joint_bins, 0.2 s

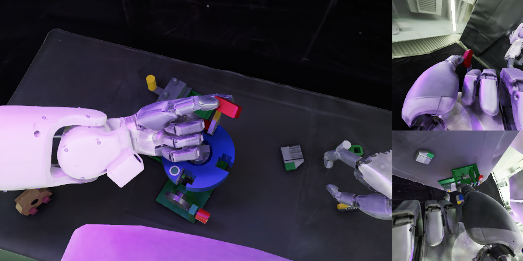R joints 43 -81 36 108 -102 -2 18, 410 -205 186, 11 56 -82, -93 -23 -28, 30, tips -45 -74 199, -41 -111 199, -21 -75 99, -2 -79 92, 15 -87 82. L joints 112 -54 -42 115 37 19 20, 415 22 367, 4 -79 61, 42 -54 -73, 21, tips -44 82 195, -43 112 197, -20 75 102, 0 77 96, 19 83 84. Camera 187 3 796, 38 9 -92, 24 -97 0

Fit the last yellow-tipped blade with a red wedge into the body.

129 127 127 126 121 133 128 76 128 128 128 128 128 128 128 128 128 128 128 128 128 128 128 128 128 128 128 128 128 128 0 128 128 128 128 128 128 128 128 128 128 128 128 128 128 128
